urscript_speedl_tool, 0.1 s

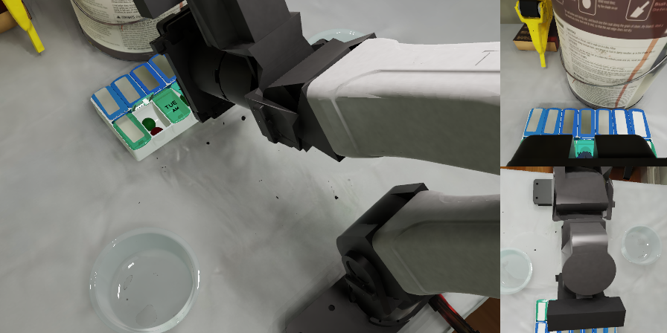R -64 503 353, -54 57 62, 76 1 65, 0. Camera 558, 0 89 45, 100 0 0

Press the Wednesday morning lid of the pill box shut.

speedl(in_tool([-0.063, -0.001, 0.002, 0.00, 0.00, 0.00]), a=5)
rq_move(255)
